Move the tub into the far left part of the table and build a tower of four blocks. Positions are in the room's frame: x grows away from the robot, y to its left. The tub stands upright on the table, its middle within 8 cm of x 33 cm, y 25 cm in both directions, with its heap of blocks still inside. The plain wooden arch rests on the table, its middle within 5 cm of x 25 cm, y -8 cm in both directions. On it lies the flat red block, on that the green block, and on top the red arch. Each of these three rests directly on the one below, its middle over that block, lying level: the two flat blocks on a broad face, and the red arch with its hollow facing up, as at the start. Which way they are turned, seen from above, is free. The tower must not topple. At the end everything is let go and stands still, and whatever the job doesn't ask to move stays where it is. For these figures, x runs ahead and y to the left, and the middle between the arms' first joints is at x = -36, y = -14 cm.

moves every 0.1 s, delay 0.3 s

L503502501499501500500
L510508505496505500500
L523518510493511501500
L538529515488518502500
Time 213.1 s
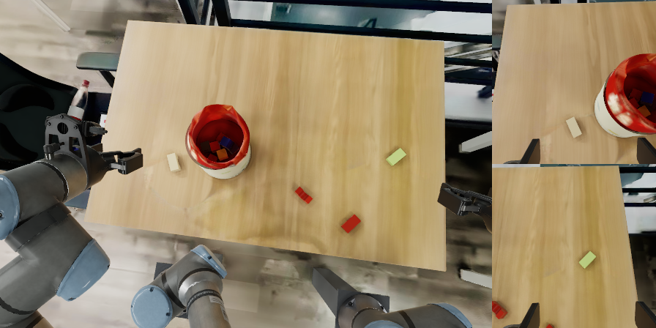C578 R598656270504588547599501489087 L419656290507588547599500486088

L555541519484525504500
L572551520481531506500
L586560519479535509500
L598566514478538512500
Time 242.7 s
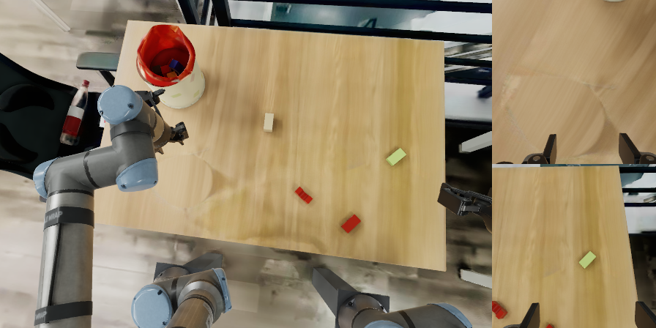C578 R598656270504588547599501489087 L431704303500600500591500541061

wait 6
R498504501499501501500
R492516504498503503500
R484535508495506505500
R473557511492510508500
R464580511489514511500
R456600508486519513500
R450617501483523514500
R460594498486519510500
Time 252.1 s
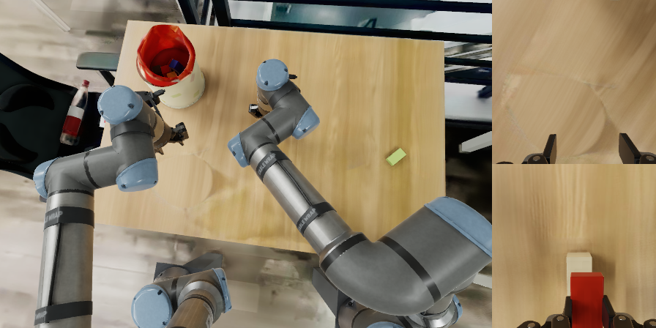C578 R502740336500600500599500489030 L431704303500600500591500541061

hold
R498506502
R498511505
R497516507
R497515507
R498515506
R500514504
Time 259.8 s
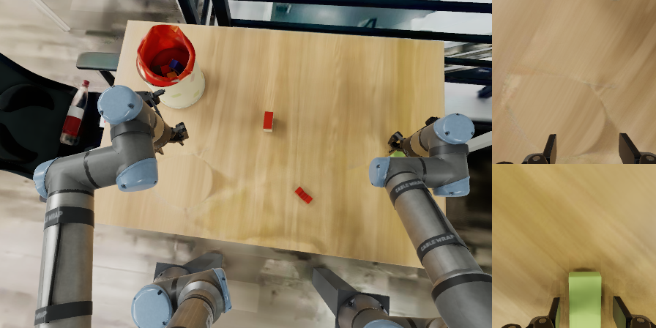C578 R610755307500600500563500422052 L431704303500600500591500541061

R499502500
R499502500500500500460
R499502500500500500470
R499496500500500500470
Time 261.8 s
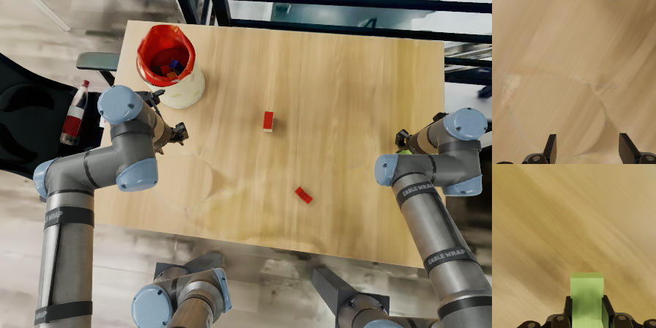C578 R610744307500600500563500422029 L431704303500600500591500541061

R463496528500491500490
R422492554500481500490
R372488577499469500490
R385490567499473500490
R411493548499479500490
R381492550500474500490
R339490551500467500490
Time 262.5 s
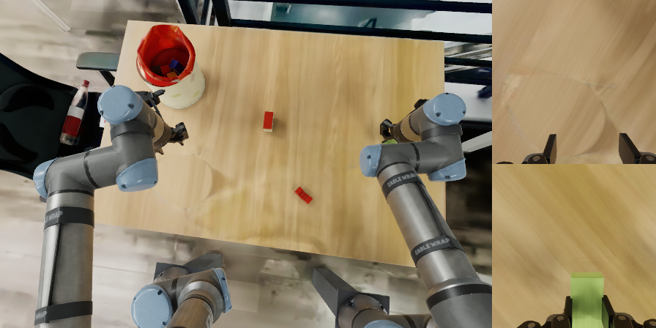C578 R594742318500600500572500431029 L431704303500600500591500541061

R358491542500471500490
R389494529500478500490
R367494521500474500490
R400496513500481500490
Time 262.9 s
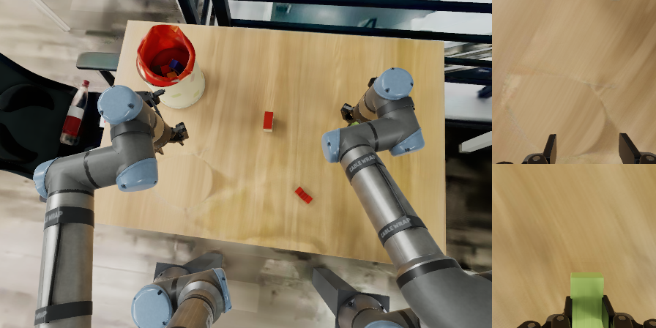C578 R560739333500600500588500452029 L431704303500600500591500541061

R367495508500475500490
R397497504500481500490
R386497498500479500490
R403498495500482500490
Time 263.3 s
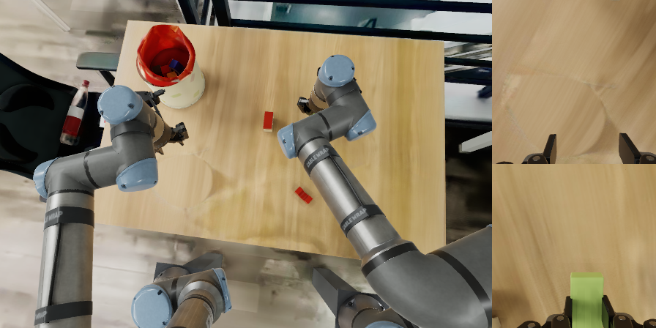C578 R536738337500600500594500467029 L431704303500600500591500541061

R428499495500486499490
R453500495499491499490
R474500497499495499490
R487501498
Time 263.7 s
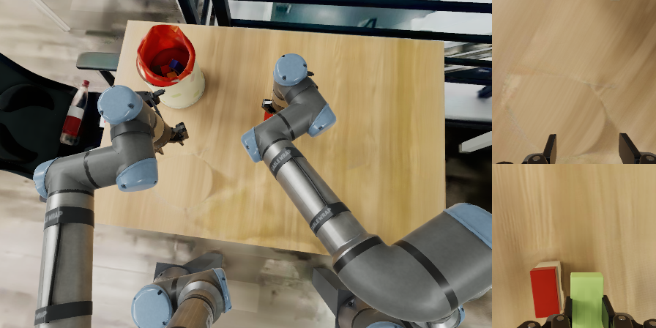C578 R507736337500600500599500485029 L431704303500600500591500541061

R494501499
R497502499
R499502500
hold
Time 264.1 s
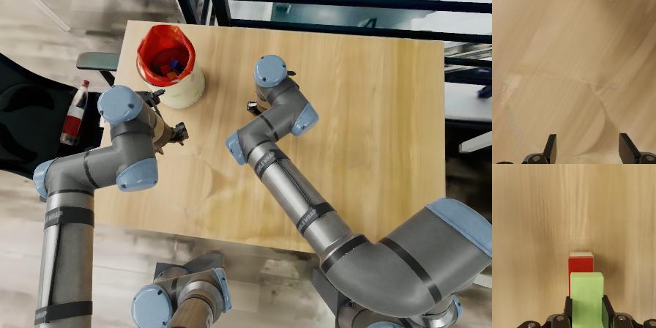C578 R501736336500600500599500489029 L431704303500600500591500541061

hold
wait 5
R500506502
R500511504
R500516507
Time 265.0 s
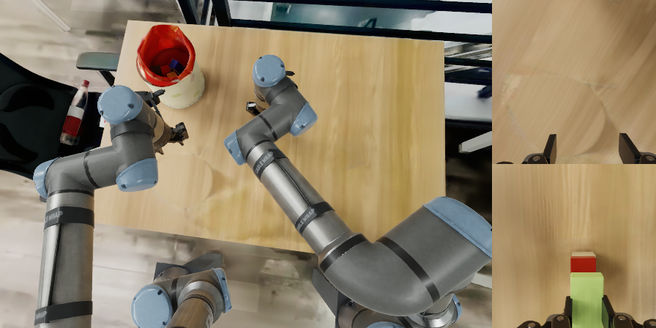C578 R500737336501600499599499489029 L431704303500600500591500541061

R500514507
R500513506
R500512504
R500511502
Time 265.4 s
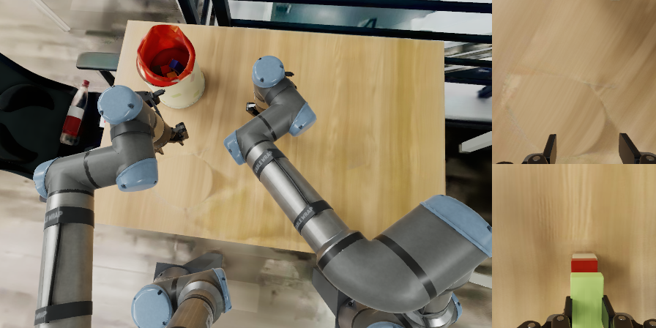C578 R500739337501600499599499490029 L431704303500600500591500541061

R501509501
R501507500500500500530
R502505500500500500530
R501503500500500500530
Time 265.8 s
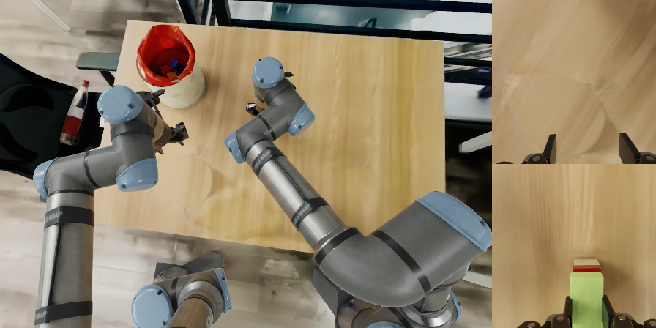C578 R500742338501600499599499490030 L431704303500600500591500541061

R501502500500500500530
R501495500500500500527
R501489500500500500511
R501483500
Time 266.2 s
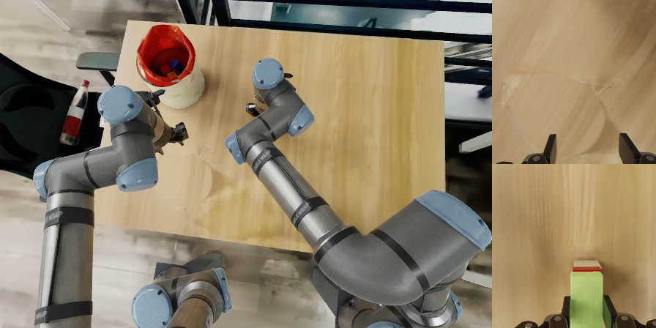C578 R500743338501600499599499490041 L431704303500600500591500541061

R501477501
R501473501
R501472501
R501472501
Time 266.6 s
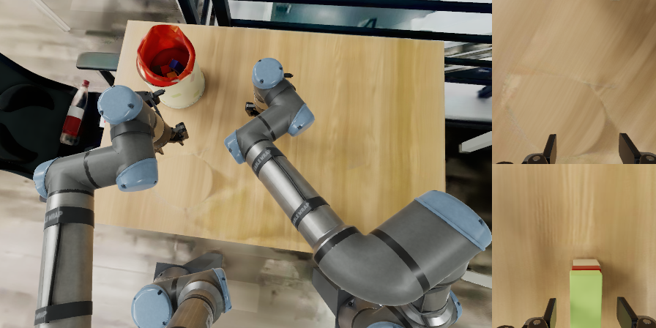C578 R500742338501600499599499490060 L431704303500600500591500541061

R500474501
R500480501
R500485501
R500490501
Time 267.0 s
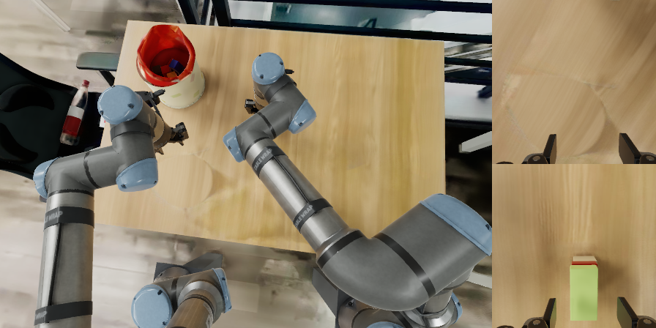C578 R500737338501600499599499490060 L431704303500600500591500541061

R500493500
R500495500
R501496500
R500496500
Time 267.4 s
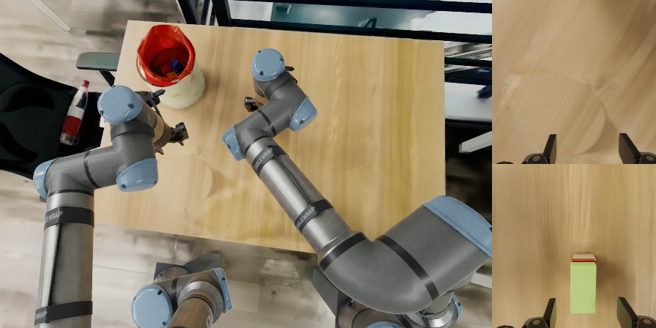C578 R500733338501600499599499490060 L431704303500600500591500541061

R500496500
R500497500
R501497500
R501497500
R500497500
R500497500
R500497500
R500497500
R501497500
R501497497501499501500
R504498489501496501500
R507499475501490501500
R512500459500483500500
R517502441500475500500
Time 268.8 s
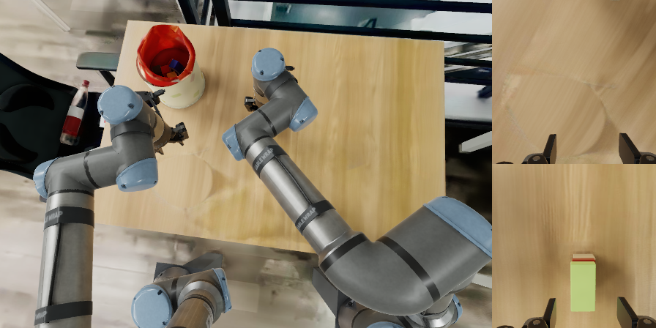C578 R500732338501600499600499490060 L431704303500600500591500541061

R523504426500469500500
R530508413500464500500
R537512403500461500500
R544517397500459500500
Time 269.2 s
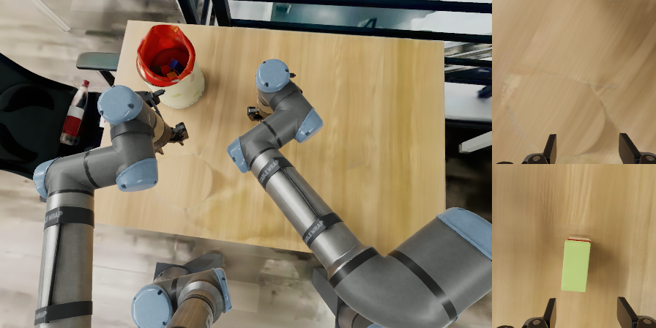C578 R503733329500600500600500502060 L431704303500600500591500541061

R548520395500458500500
R551524397500459500500
R551525404500461500500
R548525414500466500500
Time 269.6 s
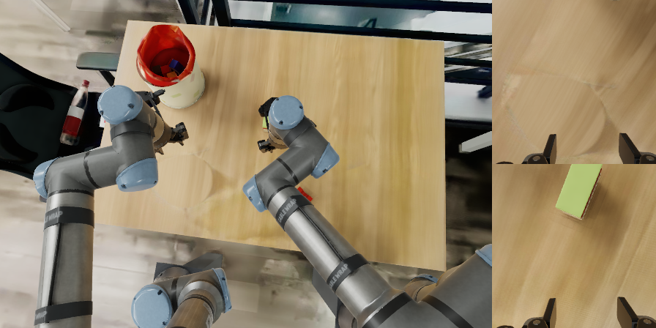C578 R511735307500600500594500533060 L431704303500600500591500541061

R542522429500471500500
R532518447500479500500
R521512465500486500500
R512507480500492500500
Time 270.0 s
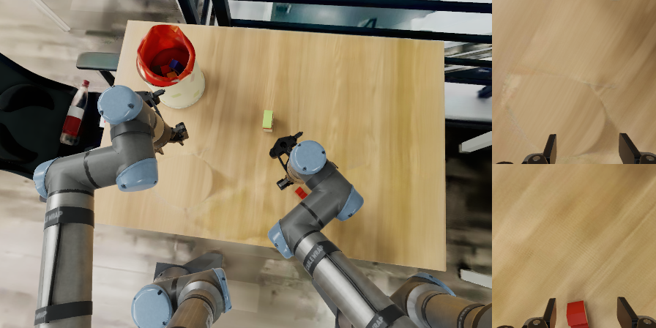C578 R525741282501600500577500564060 L431704303500600500591500541061

R506504490500496500500
R502502495
R501501498
hold
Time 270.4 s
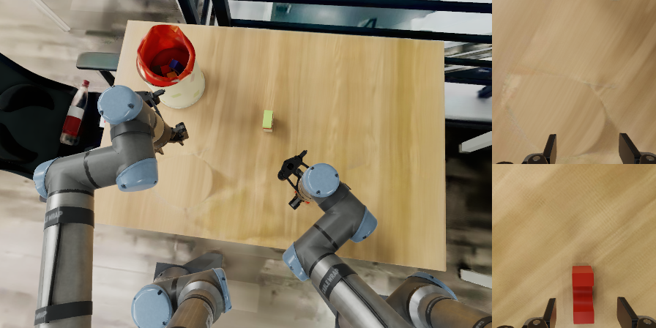C578 R530744274501600500569500572060 L431704303500600500591500541061

hold
hold
R500506499500500500490
R500512499500500500490
R501518499500500500490
